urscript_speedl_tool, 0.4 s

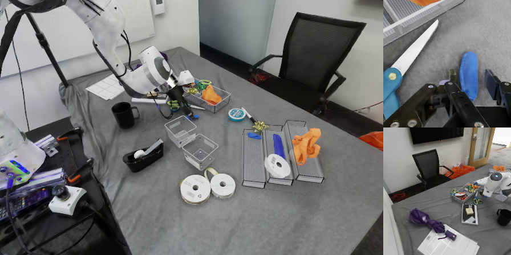R -35 603 749, 48 87 -11, 16 -22 -96, 42. Camera 624, -4 68 74, 100 5 0

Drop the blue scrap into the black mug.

speedl(in_tool([0.000, 0.000, 0.000, 0.00, 0.00, 0.00]), a=5)
rq_move(145)
